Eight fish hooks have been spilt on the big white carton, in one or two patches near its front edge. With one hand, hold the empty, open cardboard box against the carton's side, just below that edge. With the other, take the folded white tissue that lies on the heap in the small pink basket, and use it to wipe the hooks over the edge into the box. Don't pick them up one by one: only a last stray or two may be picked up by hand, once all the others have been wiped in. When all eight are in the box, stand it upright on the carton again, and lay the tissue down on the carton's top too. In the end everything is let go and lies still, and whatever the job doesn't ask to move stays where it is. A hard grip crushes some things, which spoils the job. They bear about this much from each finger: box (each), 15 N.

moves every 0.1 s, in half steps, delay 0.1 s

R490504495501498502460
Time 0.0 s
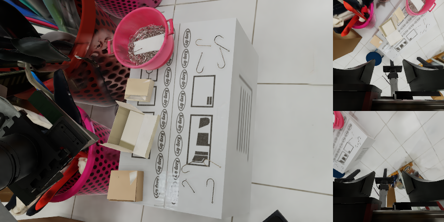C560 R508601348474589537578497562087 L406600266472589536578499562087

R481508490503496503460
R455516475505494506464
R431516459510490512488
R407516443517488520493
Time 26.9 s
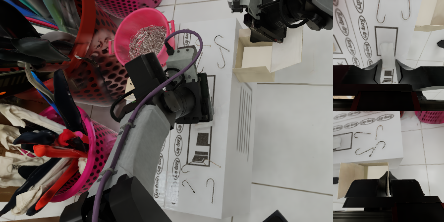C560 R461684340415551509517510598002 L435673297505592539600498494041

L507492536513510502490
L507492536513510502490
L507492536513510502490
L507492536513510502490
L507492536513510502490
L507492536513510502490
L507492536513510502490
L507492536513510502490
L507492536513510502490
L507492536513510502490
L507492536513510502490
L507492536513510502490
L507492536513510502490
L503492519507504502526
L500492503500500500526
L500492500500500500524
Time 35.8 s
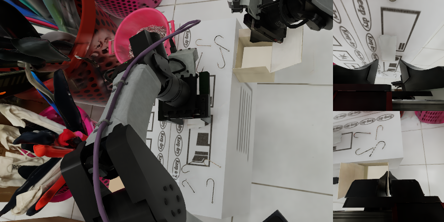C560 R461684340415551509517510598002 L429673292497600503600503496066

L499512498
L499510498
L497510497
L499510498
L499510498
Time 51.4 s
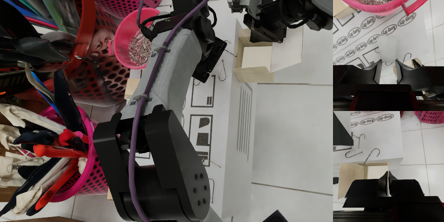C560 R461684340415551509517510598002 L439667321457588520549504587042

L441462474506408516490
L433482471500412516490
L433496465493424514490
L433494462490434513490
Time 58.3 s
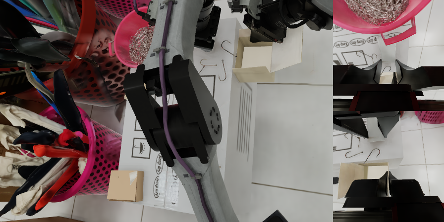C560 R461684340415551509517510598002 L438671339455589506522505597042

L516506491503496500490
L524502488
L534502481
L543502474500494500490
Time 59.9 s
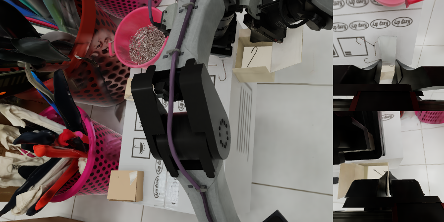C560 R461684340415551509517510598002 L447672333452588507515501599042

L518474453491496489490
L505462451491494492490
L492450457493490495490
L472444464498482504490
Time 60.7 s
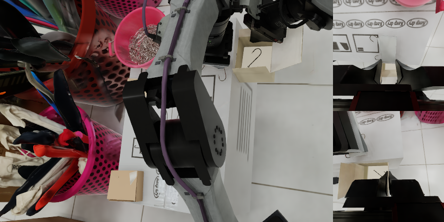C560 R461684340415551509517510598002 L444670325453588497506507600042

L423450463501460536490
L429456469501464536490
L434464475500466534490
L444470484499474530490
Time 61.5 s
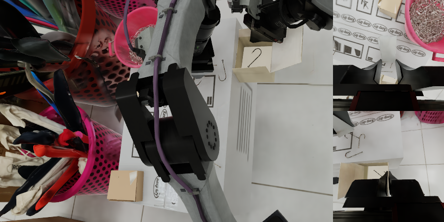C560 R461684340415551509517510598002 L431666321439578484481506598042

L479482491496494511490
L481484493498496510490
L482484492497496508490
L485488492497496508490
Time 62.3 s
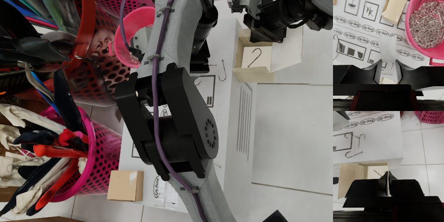C560 R461684340415551509517510598002 L429664319436574481478506597042

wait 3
R508502501 L496502501500498500490
R517502499 L491506502500498503490
R526502496 L488508502
R536502496 L487510500498498504490
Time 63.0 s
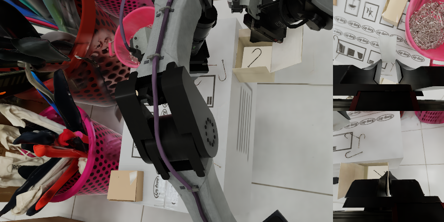C560 R461684340415551509516510598002 L428665319436574480478507597042

R540502495 L487508503498498504490
R546508495 L487508503500498506490
R544518496496506495500 L491504502
R543526498495508491500 L494500500
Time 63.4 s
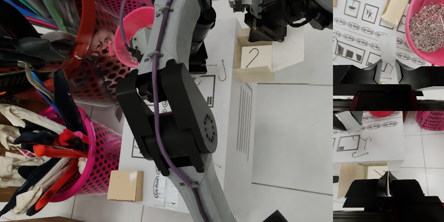C560 R461680338412546506511508599002 L426666320434572479476507597042

R543532498492510488500
R544534499493512485500
R544534499493512485500
R544534499491512487500
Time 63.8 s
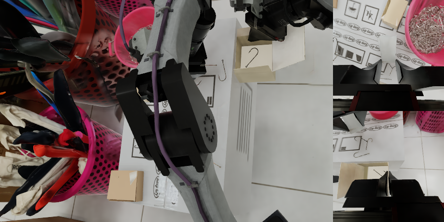C560 R461680338411545506511508599002 L426666320434572479476507597042

R541538499491512487500
R536540496490510485500
R525534492491506487500
R519528494492506488500
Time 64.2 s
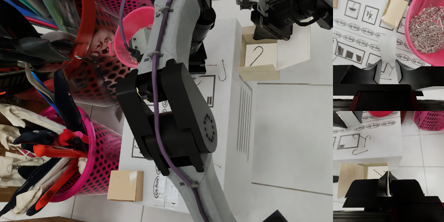C560 R464680339411546508513508599002 L425666320434572479476507597042

R517528496494506490500
R515524495494504490500
R509518498496504493500
R506514498496502495500
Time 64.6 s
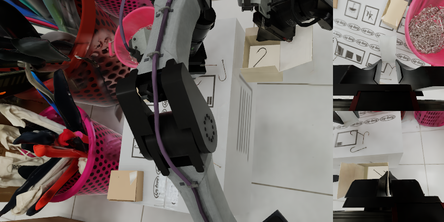C560 R465682338413549509515509598002 L425666320434572479476507597042

R502508499
R500508497
R500504500
hold
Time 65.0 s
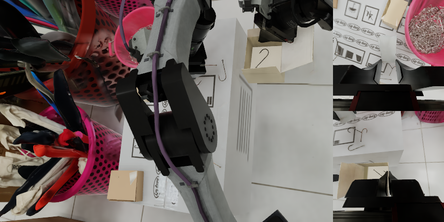C560 R466684338414550509516510598002 L425666320434572479476507597042

hold
R498498501
R498498501
R498498501
R497496500
R496496501
R496496501
R496496501
R494502481499500498500 L498502501
R490508464 L495504504498498501490
R492514441496500495500 L493506504
R492518426495500494500 L492508506500498503490
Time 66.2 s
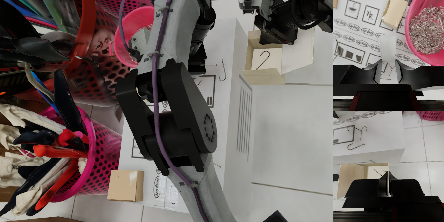C560 R466685336415552508516511598002 L425666320434572478476507597042

R494510447 L494504508
R493504461 L493502511
R494500468501506502500 L492502512503498503490
R494500471 L492502512
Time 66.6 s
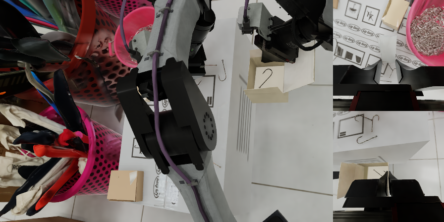C560 R466688326417555505515514598002 L424668319433571477475508597042

R490494488503504503500 L492504515
R482486507505506506500 L492502518
R480482514506504508500 L492500518503500503490
R478480514506504508500 L493500519
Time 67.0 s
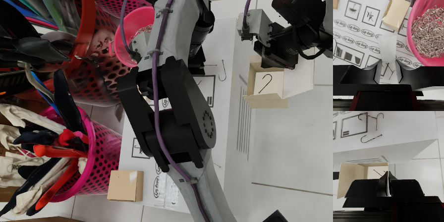C560 R466688324417555506516514598002 L423669319433570476474508596042

R475480516509502508500 L494500518
R472476519509502508500 L495500515
R467474520509502511500 L493500514
R472476516508500509500 L495500515
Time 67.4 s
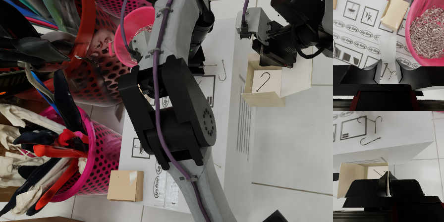C560 R465687325416554507516513598002 L423670320432570476474508596042

R475478514508500509500 L495500515
R476480512506500508500 L496502517
R478480511506500508500 L496500517
R479482510506500508500 L496500517
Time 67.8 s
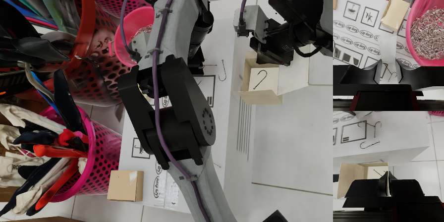C560 R463686326415553508516512598002 L422670319432569475474509596042

R481484508505500506500 L497498518
R482484507505500506500 L497498518
R482484507505500506500 L499498517
R484486506505500506500 L499498517
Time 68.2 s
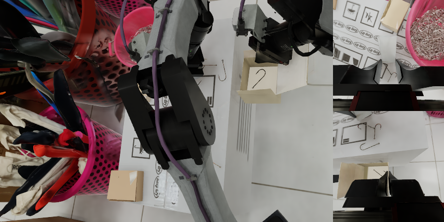C560 R463686327415552508516512598002 L422670320432569475473508596042

R487488503504500505500 L498498513
R493492504 L499498508
R497496503 L500500506
hold
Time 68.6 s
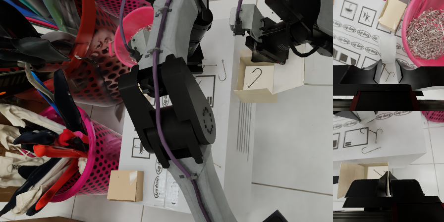C560 R461684327414550508516511598002 L422670321432570477473507596042

hold
hold
hold
R496500501 L504506499
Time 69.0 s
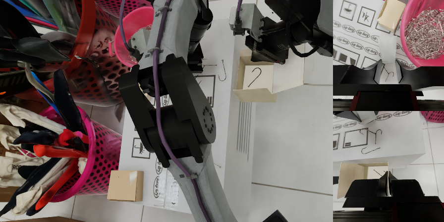C560 R461684327414550509516510598002 L422670322432570477474507596042

R490498501 L507512502500502500490
R488498502 L518512506502508499490
R490500501 L529510509500516497490
R496504498 L534510505499520496490
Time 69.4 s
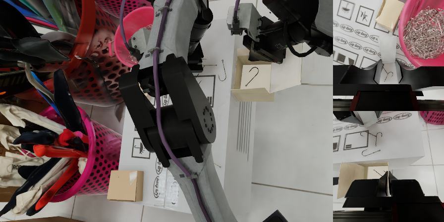C560 R459684328414549509516510598002 L422671323432570478475506597042

R496504498 L537504503499522496490
R497504500 L542506503502520490490
R496504498 L549506502503520485490
R496504498 L558506503503520482490
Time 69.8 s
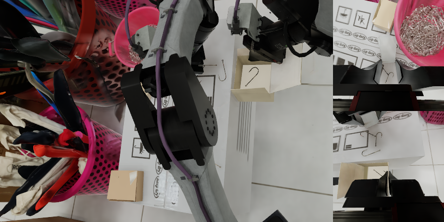C560 R459684328414549509516510598002 L422671323427567483482506598042

R497504500 L564506504503522479490
R497504500 L567506501502522477490
R497502500 L567506501503522476490
R497502500 L568506500502522475490
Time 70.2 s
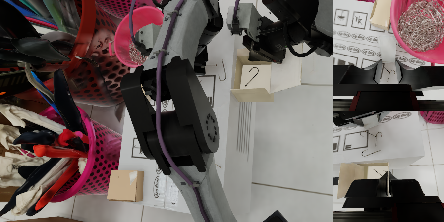C560 R459684328414550509516510598002 L424671323426566488490507599042

R497502500 L570508498504522473490
L571508497502522472490
L573508496502520472490
L579508493501520467490
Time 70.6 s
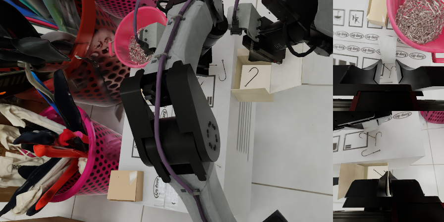C560 R459684328414550509516510598002 L427671323427569494498507600042

L582508491503520466490
L586510487502518462490
L590510486500518460490
L589510484499514459490
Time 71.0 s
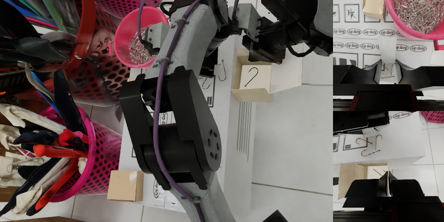C560 R459684328414550509516510598002 L431671323431573498505507600042

L592512482499514456490
L592512479499512456490
L595512476499512456490
L597512475498510457490
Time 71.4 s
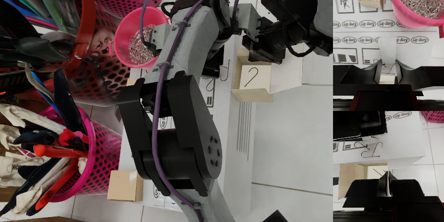C560 R459684328414550509516510598002 L436671322438579501508506599042

L599512474496510456490
L586510474496508461490
L574508473497508466490
L565506471495506470490
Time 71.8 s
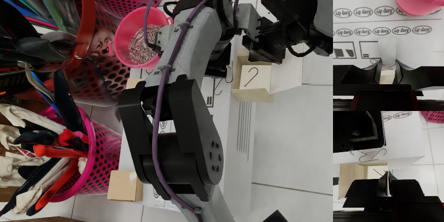C560 R459684328414550509516510598002 L441672321446584502511504599042

L559504471495506473490
L555500469495506475490
L554496467496506477490
L546486461495506478490
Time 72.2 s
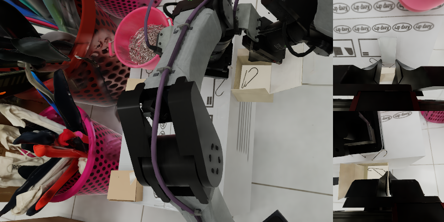C560 R459684328414550509516510598002 L443672321448586503511503599042

L537478458494506481490
L525466458496506483490
L509456458497504487490
L489450465499504490490
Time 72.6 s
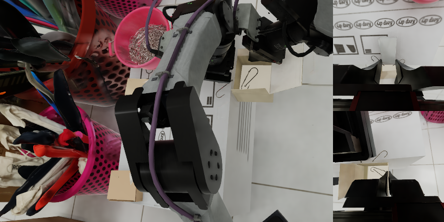C560 R459684328414550509516510598002 L445671318452588502513505599042

L476452468500502494490
L463462466
L459468464499502496490
L463472466
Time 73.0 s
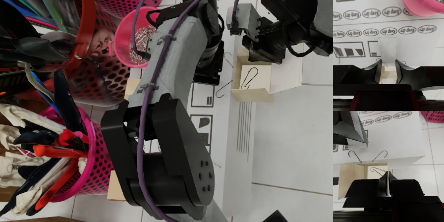C560 R459684328414550509516510598002 L439667315452588502513505599042

L465470472
L474472482505504496490
L482474489507504496490
L496476495510504497490
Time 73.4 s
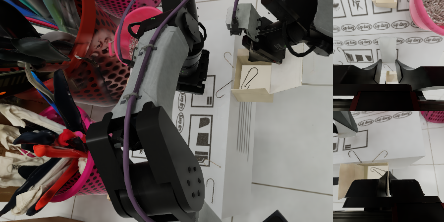C560 R459684328414550509516510598002 L432666311452588498513509599042

L505478496510504497490
L507476499510502497490
L508478501512502495490
L508478501512500495490
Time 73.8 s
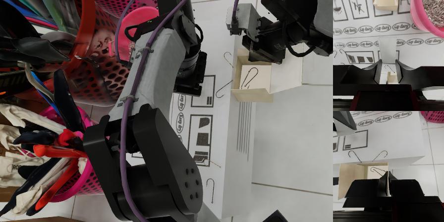C560 R459684328414550509516510598002 L431666311452588498514510599042

L508478501512500495490
L508478503510500497490
L507486505507500496490
L507498502
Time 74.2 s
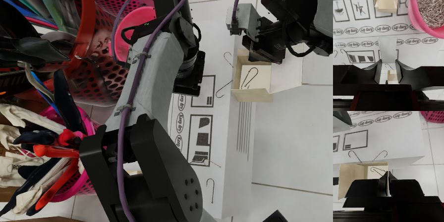C560 R459684328414550509516510598002 L431663311452588502514505599042

L507506499
L504506499
hold
hold
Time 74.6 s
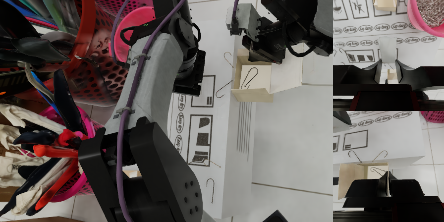C560 R459684328414550509516510598002 L432663311453588503515504599042

hold
R503500500 L505504509
R507500499 L509504516500502500490
R512500498 L518508537500504500490
R517500499 L525510557500506500490
R523500496 L535514575499508498490
R529502497 L543520571496508498490
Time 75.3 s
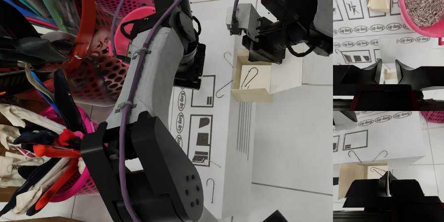C560 R459684328414550509516510598002 L433662316453588506516502599042

R532502494 L540524556492506499490
R533502490 L532526544492506499490
R538502489 L522526529489504499490
R538500489 L514524520489502499490
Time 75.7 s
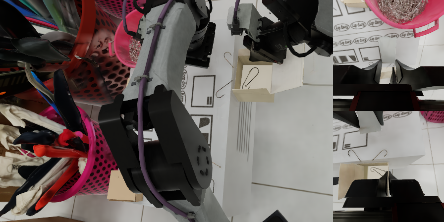C560 R460684327414551509517510598002 L438664327454588510521500598042

R532498491 L511520507490502501490
R526494491 L510518499490502501490
R522492489 L510518494490502501490
R521492487 L510518494492502499490
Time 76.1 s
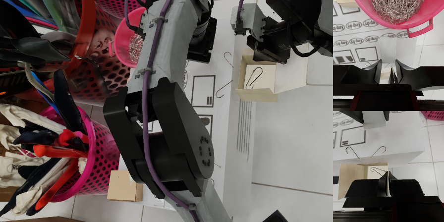C560 R462685328415552510517510598002 L438664329454588510521500598042

R521492487 L510518497492502499490
R521492487 L512518495492502499490
R516490491 L509516495492502499490
R506486498 L506512498494500500490
R500490500
